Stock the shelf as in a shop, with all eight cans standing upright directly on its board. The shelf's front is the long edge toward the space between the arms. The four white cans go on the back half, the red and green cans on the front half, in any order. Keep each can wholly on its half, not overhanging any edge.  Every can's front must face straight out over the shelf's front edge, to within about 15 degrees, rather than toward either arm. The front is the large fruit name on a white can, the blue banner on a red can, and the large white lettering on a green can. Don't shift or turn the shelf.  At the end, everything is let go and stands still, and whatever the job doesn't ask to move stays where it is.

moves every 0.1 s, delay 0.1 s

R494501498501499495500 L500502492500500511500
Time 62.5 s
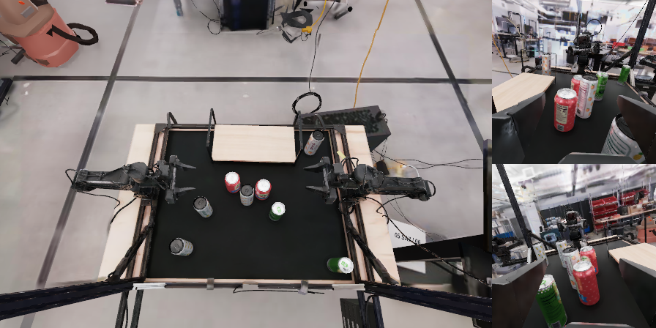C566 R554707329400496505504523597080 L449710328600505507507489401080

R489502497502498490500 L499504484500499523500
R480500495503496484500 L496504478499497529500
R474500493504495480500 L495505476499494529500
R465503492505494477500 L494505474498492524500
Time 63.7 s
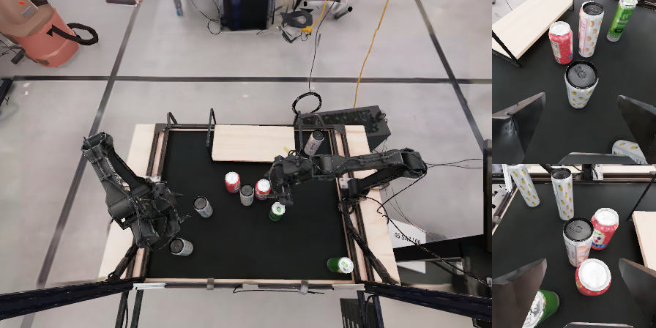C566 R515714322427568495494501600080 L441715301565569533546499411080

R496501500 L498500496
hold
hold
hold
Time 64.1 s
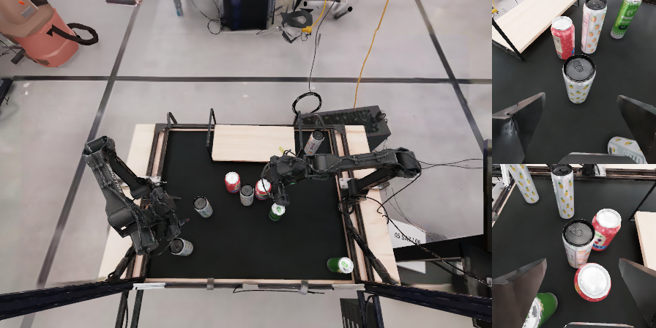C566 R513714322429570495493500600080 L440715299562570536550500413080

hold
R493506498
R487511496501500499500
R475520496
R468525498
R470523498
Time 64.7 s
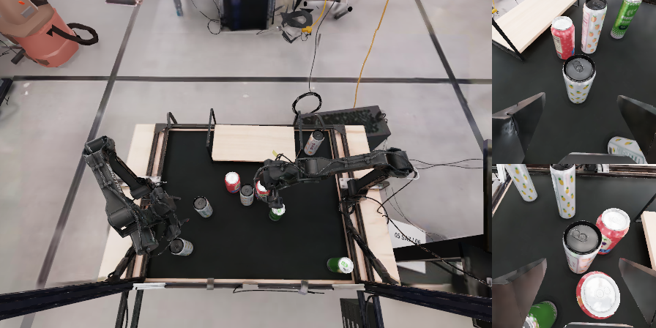C566 R507721320430571495492499600080 L440715299562570536550500413080

R476518498
R483513498
R488509499
R492505499
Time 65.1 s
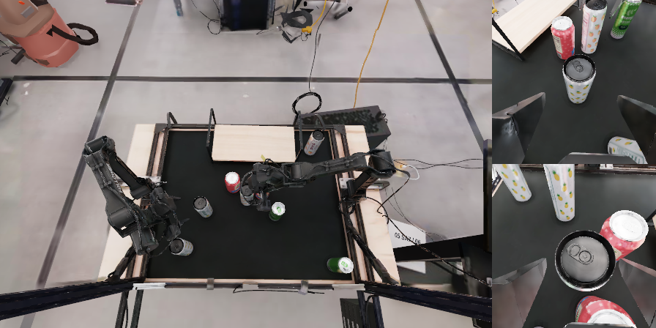C566 R498728320430571495492499600080 L440715299562570536550500413080

R494504500
R497502500500500501463
R498501500500500501463
R499500500500500500475
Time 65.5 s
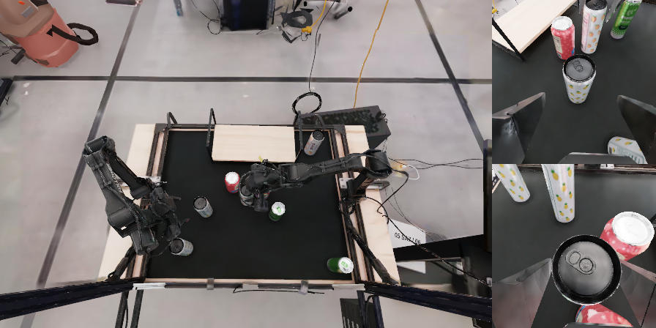C566 R496730320430571495492499600062 L440715299562570536550500413080

R500499500500500500487
R500496500500500500486
R500494500500500500486
R500481500
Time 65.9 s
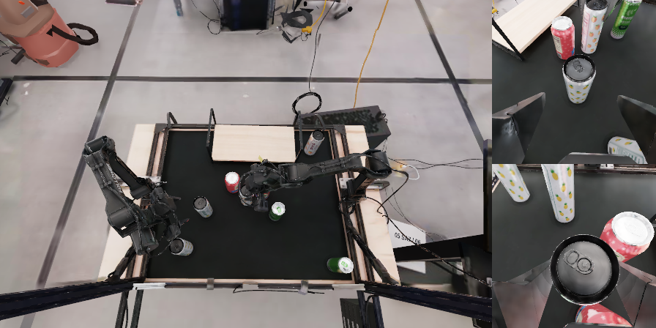C566 R496730320430572495492499600057 L440715299562570536550500413080

R500469500
R500464500
R499467500
R499481500
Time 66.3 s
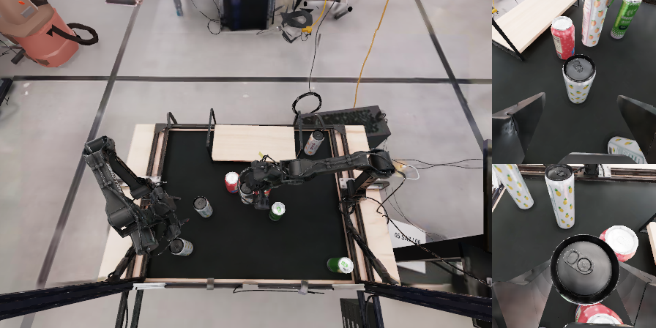C566 R496720320431572495492499600057 L440715299562570536550500413080

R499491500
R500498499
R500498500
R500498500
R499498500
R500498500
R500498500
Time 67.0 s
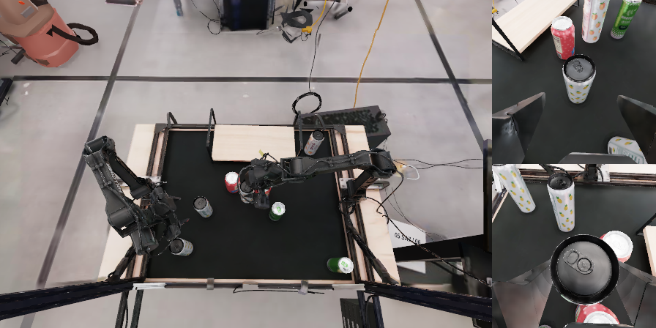C566 R496717320430572495492499600057 L440715299562570536550500413080

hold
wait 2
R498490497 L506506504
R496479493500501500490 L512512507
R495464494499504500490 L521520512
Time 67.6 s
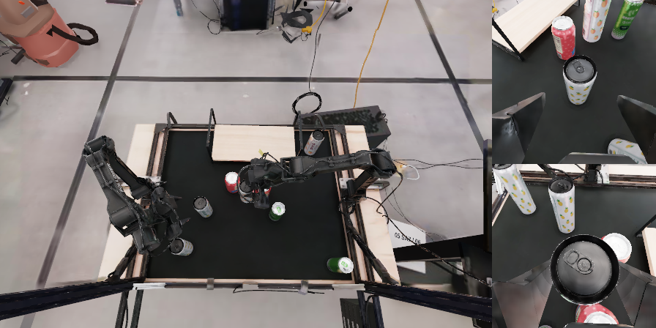C566 R495714319430571495493499600057 L442716300562570536550500413080

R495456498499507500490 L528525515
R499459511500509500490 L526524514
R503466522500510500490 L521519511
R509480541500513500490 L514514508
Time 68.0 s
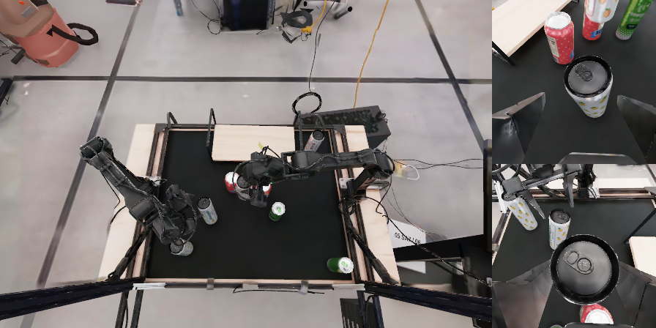C566 R494698320430571502502500600057 L451725306562570535550500413080

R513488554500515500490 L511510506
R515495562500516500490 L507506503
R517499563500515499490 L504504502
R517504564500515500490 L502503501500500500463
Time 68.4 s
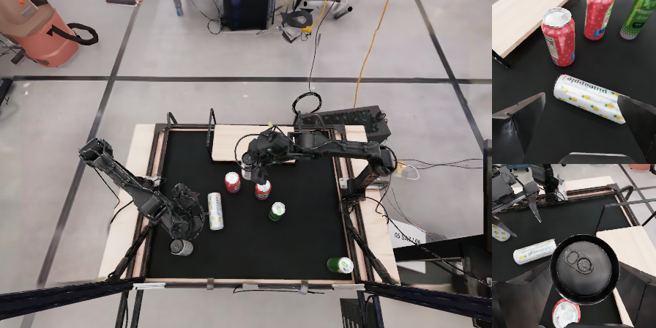C566 R498693342431571516522500597057 L455729308561570535550500413080

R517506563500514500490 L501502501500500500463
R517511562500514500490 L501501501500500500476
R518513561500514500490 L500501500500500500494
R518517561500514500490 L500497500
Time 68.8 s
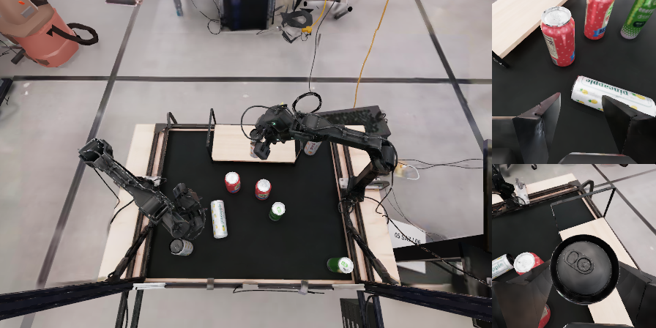C566 R506696368436571530542500591057 L456730308561570535550500413044

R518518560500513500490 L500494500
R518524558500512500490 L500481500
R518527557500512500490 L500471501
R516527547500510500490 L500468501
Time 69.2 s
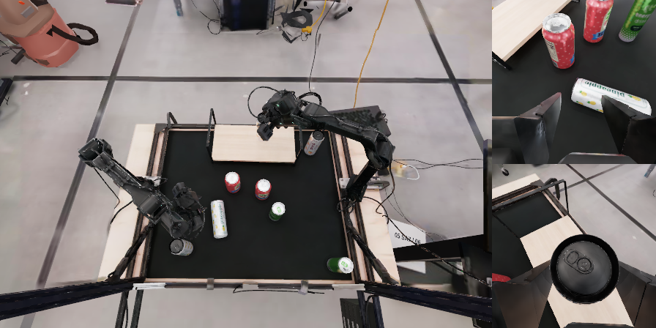C566 R513704393443571541558500581057 L456725308561571535550500413043

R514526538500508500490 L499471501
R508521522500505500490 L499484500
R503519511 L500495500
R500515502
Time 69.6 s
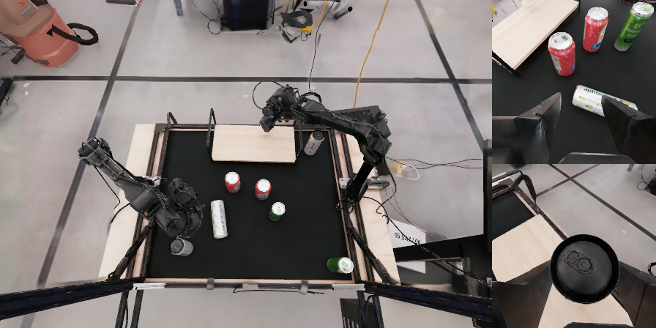C566 R518714406447571547566500575057 L456716308561570535550500413043

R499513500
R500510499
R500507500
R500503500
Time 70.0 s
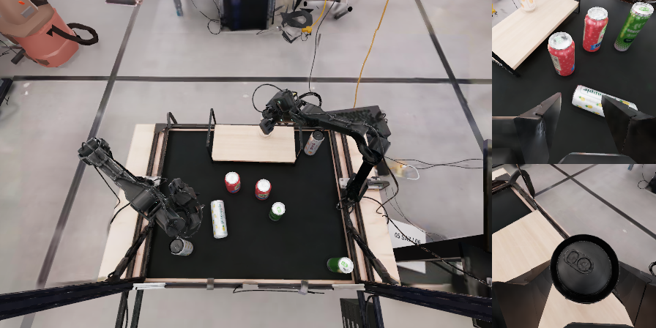C566 R518719406447571547566500575057 L456716308562570535550500413043

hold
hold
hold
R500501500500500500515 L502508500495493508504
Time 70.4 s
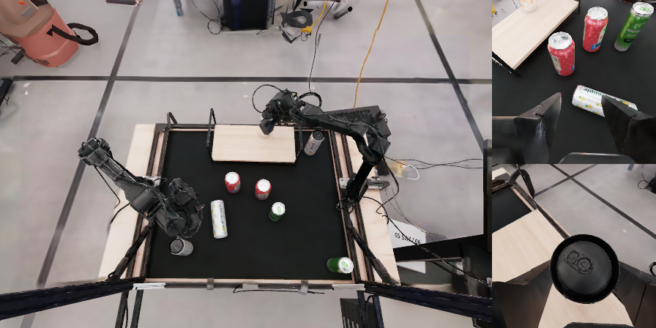C566 R518719406447571547566500575057 L456716308562570535550500413043

R500500501500500500515 L504515501489485516500
R500500501500500500512 L505519500484480519508
R500502500 L504519500484480520506
R503497497 L505518499482479518508
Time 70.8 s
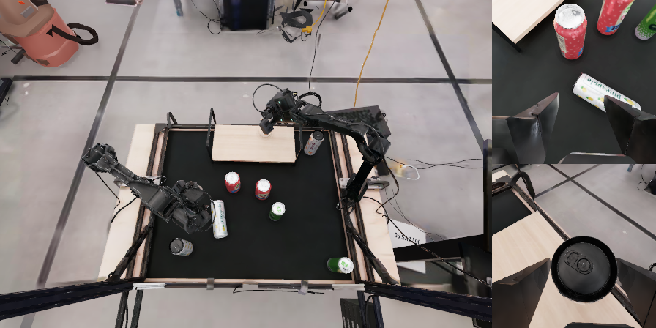C566 R518718406447570547566500575071 L457722309538586534567499426050

R505492495 L504517498481478516505
R509483491 L505515497480477514508
R512476489 L506514497479477513506
R515475488 L506513496478478511508
